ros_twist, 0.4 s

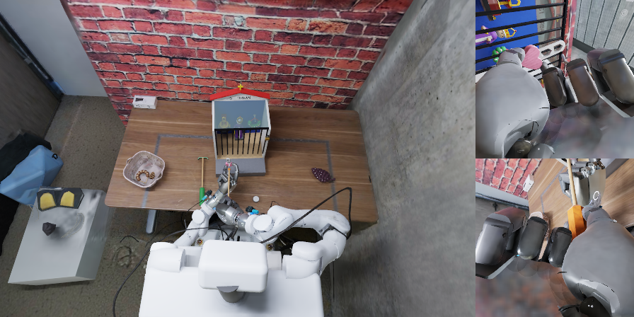R 290 39 288, 78 2 -63, 3 -100 1, 25, tips -18 -140 246, -17 -174 247, -3 -137 150, 18 -140 143, 34 -152 127. L 511 53 203, 96 14 24, -8 -69 72, 30, tips -45 147 237, -46 186 238, -19 146 142, 0 151 132, 19 159 122. Camera -95 -1 1457, 46 1 -89, 6 -100 2

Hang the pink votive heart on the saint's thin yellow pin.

right_twist: {linear: {x: 0.000, y: -0.001, z: -0.002}, angular: {x: -0.01, y: 0.00, z: 0.00}}
right_gripper: {position: 0.000}
right_thumb: {thumb_x: 0.000, thumb_y: 0.000, thumb_z: 0.000}
right_index: {index_x: 0.000, index_y: 0.000, index_z: 0.000}
right_middle: {middle_x: 0.000, middle_y: 0.000, middle_z: 0.000}
right_ring: {ring_x: 0.000, ring_y: 0.000, ring_z: 0.000}
right_little: {little_x: 0.000, little_y: 0.000, little_z: 0.000}
left_twist: {linear: {x: -0.019, y: -0.013, z: 0.002}, angular: {x: 0.00, y: 0.00, z: 0.00}}
left_gripper: {position: 0.022}
left_thumb: {thumb_x: 0.000, thumb_y: 0.000, thumb_z: 0.000}
left_index: {index_x: 0.000, index_y: 0.000, index_z: 0.000}
left_middle: {middle_x: 0.000, middle_y: 0.000, middle_z: 0.000}
left_ring: {ring_x: 0.000, ring_y: 0.000, ring_z: 0.000}
left_little: {little_x: 0.000, little_y: 0.000, little_z: 0.000}
